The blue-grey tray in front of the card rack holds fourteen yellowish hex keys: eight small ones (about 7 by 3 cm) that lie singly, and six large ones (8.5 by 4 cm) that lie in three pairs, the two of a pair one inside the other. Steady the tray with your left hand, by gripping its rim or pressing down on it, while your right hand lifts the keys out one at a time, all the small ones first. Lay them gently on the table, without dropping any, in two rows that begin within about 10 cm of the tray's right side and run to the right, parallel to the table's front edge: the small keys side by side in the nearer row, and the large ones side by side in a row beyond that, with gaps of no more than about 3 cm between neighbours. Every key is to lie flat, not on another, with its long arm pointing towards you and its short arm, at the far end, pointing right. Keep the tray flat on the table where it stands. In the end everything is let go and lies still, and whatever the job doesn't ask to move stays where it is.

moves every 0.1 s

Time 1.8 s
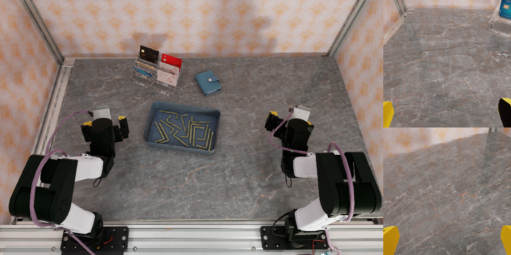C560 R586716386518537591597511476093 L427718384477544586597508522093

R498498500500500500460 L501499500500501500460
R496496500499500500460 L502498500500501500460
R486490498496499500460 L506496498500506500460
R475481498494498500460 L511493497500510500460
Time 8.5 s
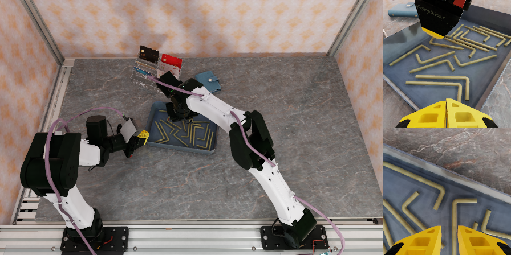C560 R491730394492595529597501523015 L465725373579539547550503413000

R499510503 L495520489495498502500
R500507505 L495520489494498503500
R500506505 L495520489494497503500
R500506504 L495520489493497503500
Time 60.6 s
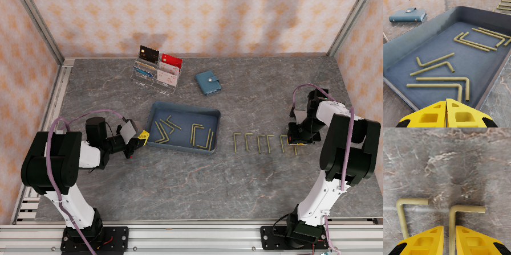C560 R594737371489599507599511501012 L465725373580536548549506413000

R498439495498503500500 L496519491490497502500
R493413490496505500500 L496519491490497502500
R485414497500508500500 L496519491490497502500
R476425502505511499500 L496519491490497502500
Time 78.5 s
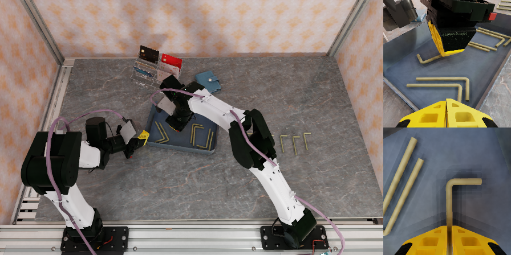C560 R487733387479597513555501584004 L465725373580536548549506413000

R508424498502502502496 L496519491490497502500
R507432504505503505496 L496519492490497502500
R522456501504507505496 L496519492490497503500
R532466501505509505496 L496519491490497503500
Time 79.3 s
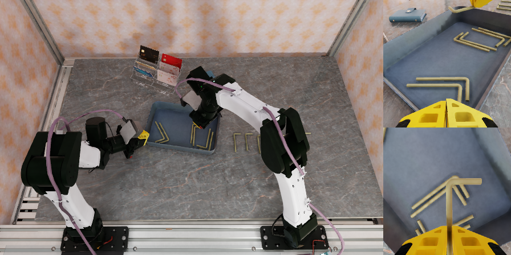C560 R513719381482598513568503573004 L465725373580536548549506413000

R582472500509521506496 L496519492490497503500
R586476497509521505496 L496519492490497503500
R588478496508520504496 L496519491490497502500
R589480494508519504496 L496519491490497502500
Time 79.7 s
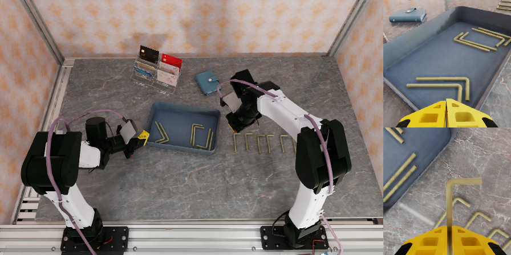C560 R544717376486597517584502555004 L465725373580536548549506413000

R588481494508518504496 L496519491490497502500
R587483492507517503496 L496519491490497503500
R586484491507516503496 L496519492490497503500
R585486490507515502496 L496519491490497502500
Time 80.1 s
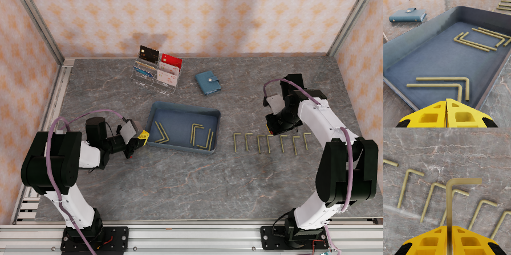C560 R575716372490597521595502532004 L465725373580536548549506413000

R583487491508514502496 L496519491490497502500
R581487494509514501496 L496519491490497502500
R573497498510512500496 L496519492490497502500
R566506501510511498496 L496519491490497503500
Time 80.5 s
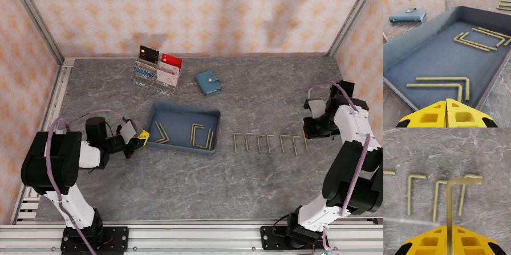C560 R601716369495597525599502512004 L465725373580536548549506413000

R551521503509508498496 L496519492490497503500
R541532504507506499496 L496519492490497502500
R527536504505503500496 L496519491490497502500
R519531506505502500496 L496519491490497502500
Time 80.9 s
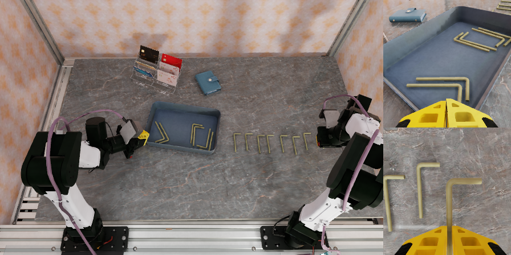C560 R616727365498597526600501501004 L465725373580536548549506413000

R511522508506500500496 L496519491490497502500
R507518508506500500496 L496519492490497503500
R505514507505499500496 L496519492490497503500
R503511506505499500496 L496519492490497502500
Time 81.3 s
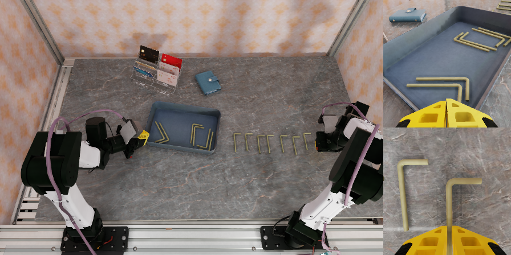C560 R617734365498596526600502500004 L465725373580536548549506413000

R503508507505499500496 L496519491490497502500
R503507506505500500496 L496519491490497502500
R502509505503500500496 L496519491490497503500
R501510502501500500496 L496519492490497503500
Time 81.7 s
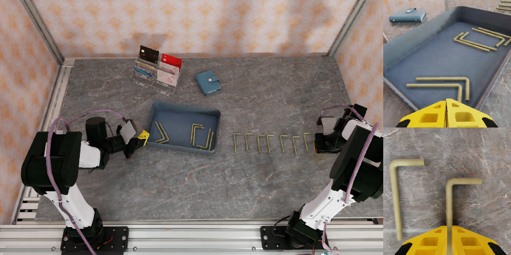C560 R617737366499596527600501501004 L465725373580536548549506413000

R501507502 L496519492490497502500
R501506502 L496519491490497502500
R501506502 L496519491490497502500
R501506502 L496519491490497503500
R501506502 L496519492490497503500
R502506502 L496519491490497502500
R502506502 L496519491490497502500
R502506502 L496519491490497502500
R500499501500500500514 L496519492490497502500
R499493500500500500506 L496519492490497503500
R500483500500500500508 L496519491490497503500
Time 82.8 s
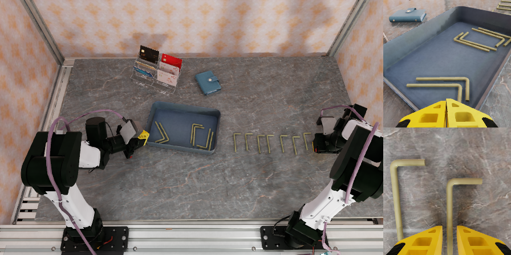C560 R617737366498596527600502501012 L465725373580536548549506413000

R501474500 L496519492490497502500
R494447495498498501505 L496519491490497502500
R487423490496497503500 L496519491490497502500
R479422499499492501500 L496519492490497502500
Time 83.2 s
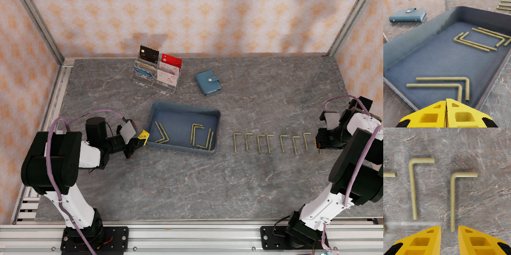C560 R616725366496597524600503502016 L465725373580536548549506413000

R470436506503488500500 L496519492490497503500
R451466506501481501500 L496519491490497503500
R439483506500477503500 L496519492490497502500
R426485511502471504500 L496519491490497502500
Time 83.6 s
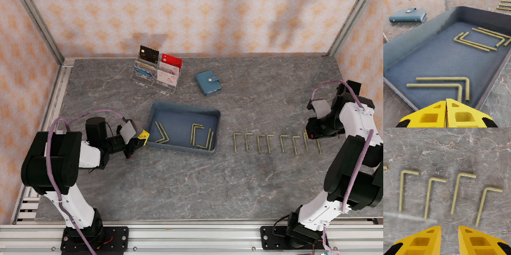C560 R601716369491597522598504521016 L465725373580536548549506413000

R419484515504468505500 L496519491490497502500
R412483517506465506500 L496519492490497503500
R409483520507464507500 L496519491490497503500
R407485521508464508500 L496519492490497502500
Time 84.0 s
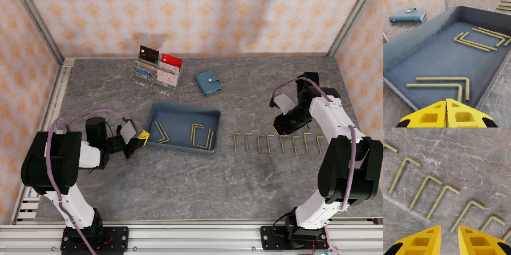C560 R577715373481596520585506552016 L465725373580536548549506413000

R406489521507464509500 L496519491490497502500
R405492520508463509500 L496519491490497502500
R405490522510463510500 L496519491490497502500
R408492525513465511500 L496519491490497503500
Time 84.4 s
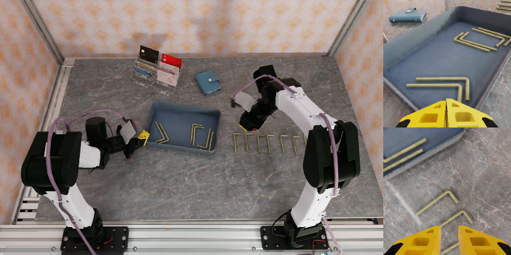C560 R543715378468594512554508584016 L465725373580536548549506413000

R410494528515467512500 L496519492490497503500
R420505526515471511500 L496519492490497502500
R427513524514474511500 L496519491490497502500
R443517519511480509500 L496519491490497502500
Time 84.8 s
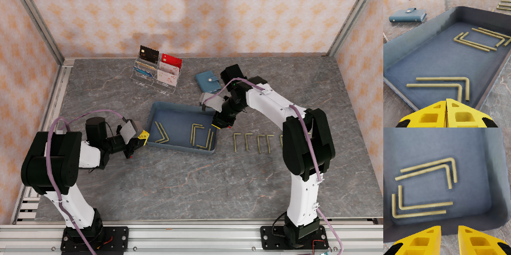C560 R520721383459591509527503596016 L465725373580536548549506413000

R455517517509485508500 L496519492490497503500
R468511514508490508500 L496519492490497503500
R476506513507493507500 L496519492490497502500
R482501511506495507500 L496519491490497502500
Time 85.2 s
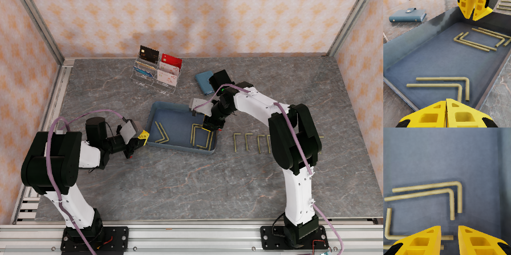C560 R513728385457590508518500598016 L465725373580536548549506413000

R486501508504496506500 L496519491490497502500
R488501506503497505500 L496519492490497503500
R489503504502497505500 L496519492490497503500
R492505503502498503500 L496519492490497502500
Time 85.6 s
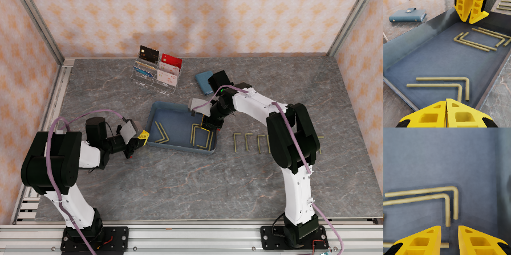C560 R512730386456589509518499598016 L465725373580536548549506413000

R495507503502499502500 L496519491490497502500
R495506502 L496519491490497502500
R495505501 L496519491490497502500
R495503501 L496519492490497503500
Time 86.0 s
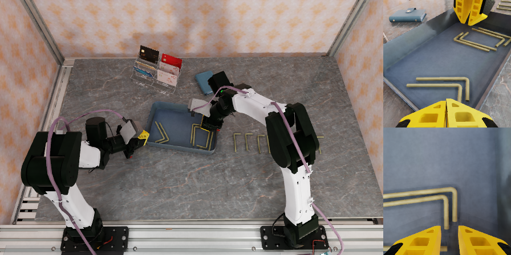C560 R512730386455589509518498598016 L465725373580536548549506413000

R496502501 L496519492490497503500
R496502501 L496519492490497502500
R496503501 L496519491490497502500
R496503501 L496519491490497502500
R496502501 L496519492490497503500
R496502500 L496519492490497503500
R496502500 L496519492490497502500
R496502500 L496519491490497502500
R496502501 L496519491490497502500
R496502501 L496519492490497503500
R496502501 L496519492490497503500
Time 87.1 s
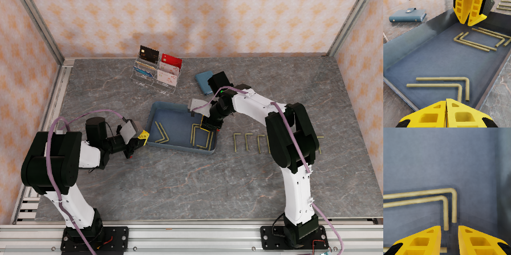C560 R512731386455589510518498598016 L465725373580536548549506413000

R496502500 L496519491490497502500
R496502500 L496519491490497502500
R497502500 L496519491490497502500
R497502500 L496519491490497502500
R497502500 L496519492490497503500
R497502500 L496519492490497503500
R497502500 L496519492490497502500
R497501500 L496519491490497502500
R497501500 L496519491490497502500
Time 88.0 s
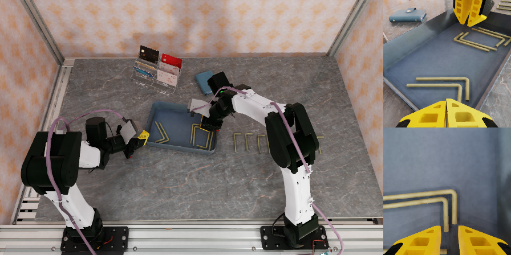C560 R511731386455589510517498598016 L465725373580536548549507413000

R498501500 L496519492490497503500
R498501500 L496519492490497503500
R497503499499500501500 L496519491490497502500
R496505498 L496519491490497502500
R496509497497500500500 L496519491490497502500
R496512496497500500500 L496519491490497502500
R497514496496500500500 L496519492490497503500
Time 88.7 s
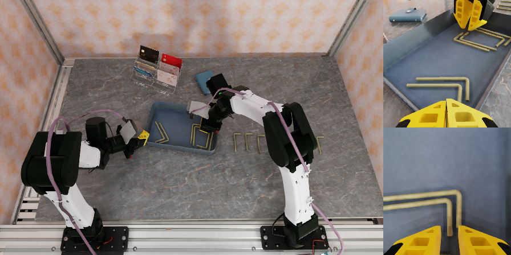C560 R511733386456589508517499599016 L465725373580536548549507413000

R498514497496501500500 L496519491490497503500
R499514497496501500500 L496519492490497502500
R499513497496501500500 L496519491490497502500
R500515497496500499500 L496519491490497502500
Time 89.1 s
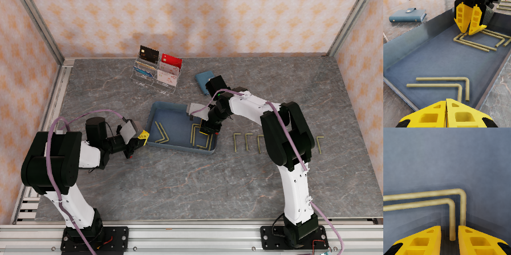C560 R511736385456590507517501599016 L465725373580536548549507413000

R501518496496500499500 L496519492490497503500
R501517496496500499500 L496519492490497503500
R501515496496500499500 L496519491490497502500
R501515496496500499500 L496519491490497502500
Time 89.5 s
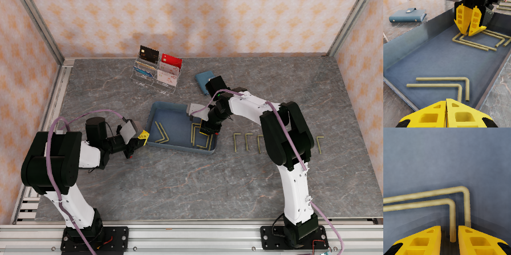C560 R511736385456590506517501599016 L465725373580536548549507413000

R501515496496500499500 L496519491490497502500
R501515496496500499500 L496519491490497502500
R501515496496500499500 L496519492490497502500
R501515496496500499500 L496519492490497503500
R501515496496500499500 L496519492490497503500
R501516496496500499484 L496519492490497502500
R501516496496500499484 L496519491490497502500
R501498496498500499495 L496519491490497502500
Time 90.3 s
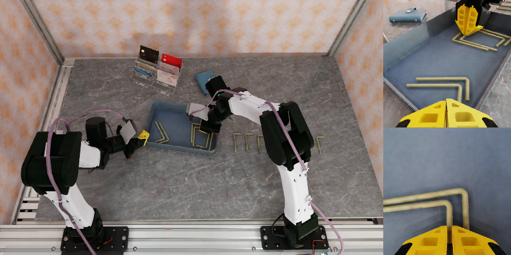C560 R511736385456589507516501599004 L465725373580536548549507413000

R501479498499500499500 L496519492490497503500
R508452492496498498500 L496519492490497503500
R514425487493497497500 L496519492490497502500
R525421500497495500496 L496519491490497502500
R535426511502493503496 L496519491490497502500
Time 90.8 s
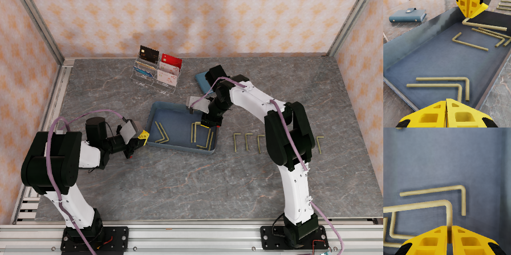C560 R512726385459591501514505599004 L465725373580536548549507413000

R552447520503493505496 L496519492490497502500
R561465524502492505496 L496519491490497503500
R564484528502492505496 L496519492490497503500
R563501531502492505496 L496519492490497502500
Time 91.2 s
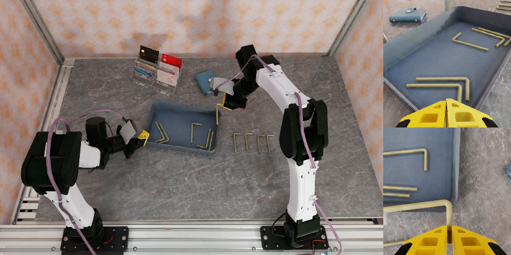C560 R533714398455589507511498599004 L465725373580536548549507413000

R553524526500493504496 L496519491490497502500
R543537520499495503496 L496519491490497502500
R527534512499496504496 L496519492490497503500
R515527511501497504496 L496519492490497503500
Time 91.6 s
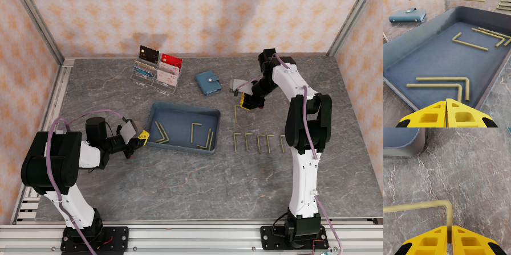C560 R549727405456590503510501599004 L465725373580536548549507413000

R505520508502497505496 L496519491490497502500
R502518504501499504496 L496519491490497502500
R500516500499499504496 L496519491490497502500
R500514498499500504496 L496519492490497502500
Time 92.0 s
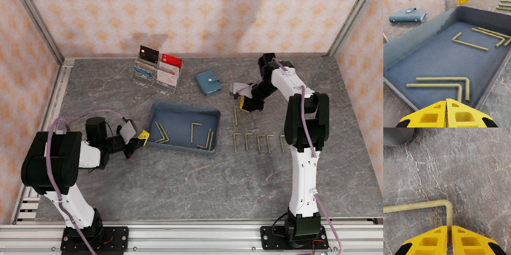C560 R549733406455589504508500600004 L465725373580536548549507413000

R500512498499500504496 L496519492490497503500
R500510498499500504496 L496519492490497503500
R501510499498500502496 L496519492490497502500
R501512497497500500496 L496519491490497502500
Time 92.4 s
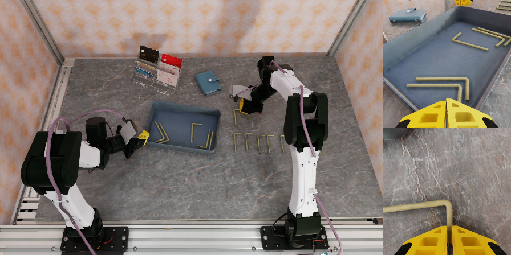C560 R549736406455589504508500600004 L465725373580536548549507413000

R501510496 L496519491490497502500
R502506497 L496519492490497503500
R503506497 L496519492490497503500
R503506497 L496519492490497502500
R503506497 L496519491490497502500
R503506497 L496519491490497502500
R504506497 L496519492490497503500
R503506497 L496519492490497503500
R502506497 L496519492490497502500
R502506497 L496519491490497502500
R502506497 L496519491490497502500
R502506497 L496519492490497503500
R502506497 L496519492490497503500
R501506497 L496519492490497502500
R501506497 L496519491490497502500
R500498498499500500514 L496519491490497502500
R499491500500500500506 L496519492490497502500
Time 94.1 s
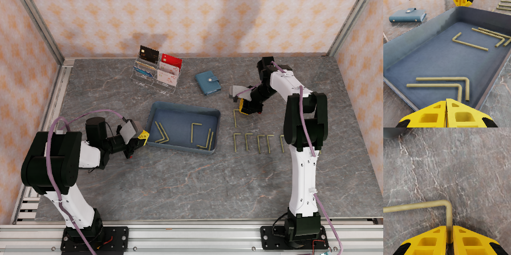C560 R549737406455589504508500600010 L465725373580536548549507413000

R499482500500500500507 L496519492490497503500
R499472499 L496519492490497503500
R497447493493512496513 L496519492490497502500
R494424486487523493512 L496519491490497502500
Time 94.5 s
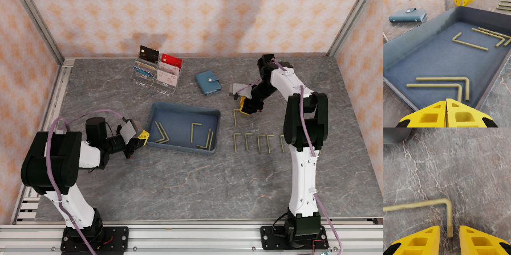C560 R549732406456590502513504599021 L465725373580536548549507413000

R481426484485539490507 L496519491490497502500
R467433481486550488500 L496519492490497502500
R454449471486560485500 L496519492490497503500
R449458469487568484500 L496519492490497503500
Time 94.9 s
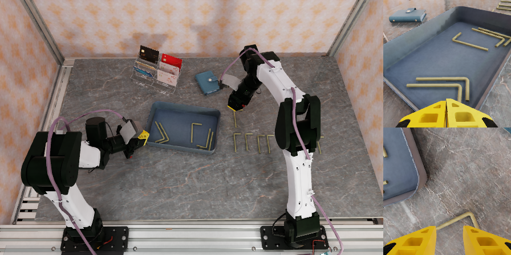C560 R536722401470595502552515584024 L465725373580536548549507413000

R446465467491574483500 L496519492490497502500
R447470466494578483500 L496519491490497502500
R447479472500574485500 L496519491490497502500
R444488477505569488500 L496519492490497503500
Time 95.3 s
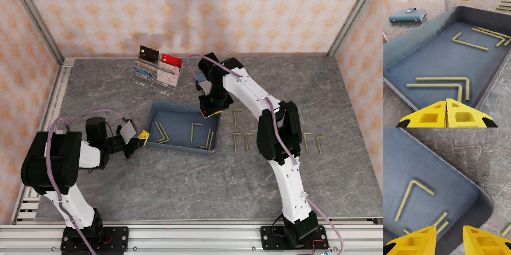C560 R515719390487599506592509539024 L465725373580536548549507413000

R452508483506555491500 L496519492490497503500
R466527487504543493500 L496519492490497502500
R484530496504529494500 L496519491490497502500
R493523505506521496500 L496519491490497502500
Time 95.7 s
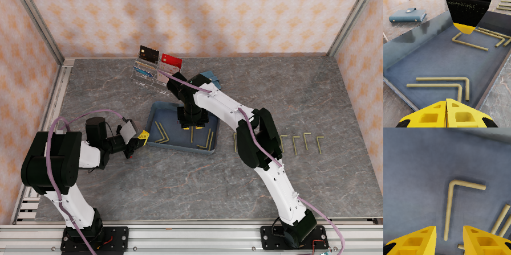C560 R502728382498600507600502507024 L465725373580536548549507413000

R498514508507512498500 L496519492490497502500
R499511508506507499500 L496519492490497503500
R500508506505504499500 L496519492490497503500
R500505506505502499500 L496519492490497502500
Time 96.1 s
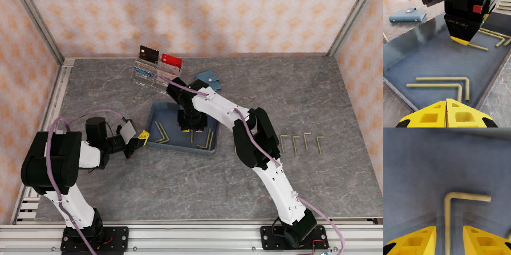C560 R502735383500600508600500498024 L465725373580536548549507413000

R500504505505502499500 L496519491490497502500
R500503505505502499500 L496519491490497502500
R499503503503501499500 L496519492490497503500
R499505501501501499500 L496519491490497503500
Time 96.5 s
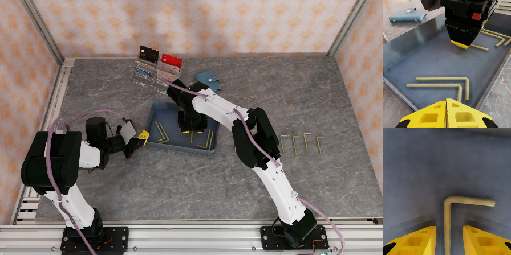C560 R502737383500600508600500498024 L465725373580536548549507413000

R500505500 L496519491490497502500
R500505500 L496519491490497502500
R500505501 L496519491490497502500
R500505501 L496519492490497502500
R500505501 L496519492490497503500
R500505500 L496519492490497503500
R500505501 L496519492490497502500
R500505501 L496519491490497502500
R500505501501501499475 L496519491490497502500
R500506500501501499475 L496519492490497503500
R500507500501501499491 L496519492490497503500
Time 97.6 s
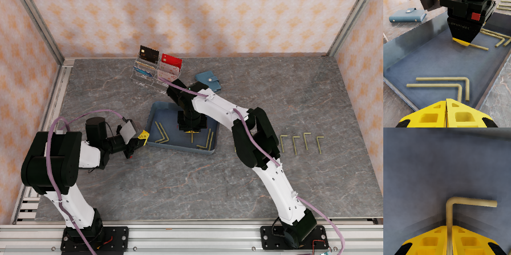C560 R502737383499600508600501498004 L465725373580536548549507413000

R501508499 L496519492490497502500
R501494499 L496519491490497502500
R501481499500500500500 L496519491490497502500
R512452497499498499496 L496519492490497503500
R521424496498496499496 L496519492490497503500
R533420506501495501496 L496519492490497502500
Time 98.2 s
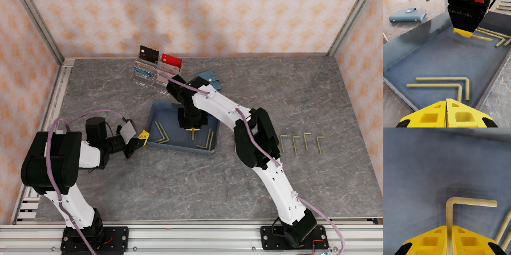C560 R503732383501600507600499500004 L465725373580536548549507413000

R545425516504495503496 L496519491490497502500
R564443520505495503496 L496519491490497502500
R572453522506495503496 L496519492490497503500
R577463522506494503496 L496519492490497503500
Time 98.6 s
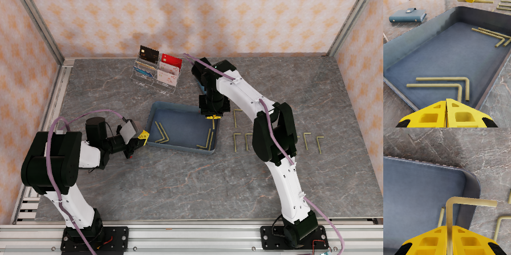C560 R520721388501600505600499502004 L465725373580536548549507413000

R574468527509494504496 L496519492490497502500
R567481529511494504496 L496519491490497502500
R562491530512495504496 L496519491490497502500
R547501525512496504496 L496519492490497503500
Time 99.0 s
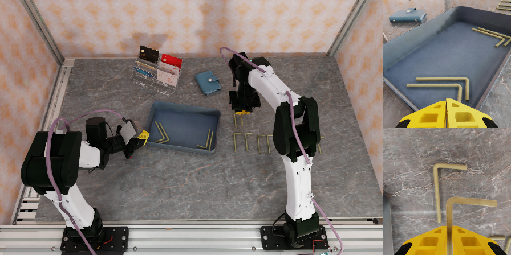C560 R549726395501600503600499501004 L465725373580536548549507413000

R534507522511496503496 L496519492490497503500
R519505517511497503496 L496519492490497502500
R510502515510498503496 L496519491490497502500
R502500512509498503496 L496519491490497502500
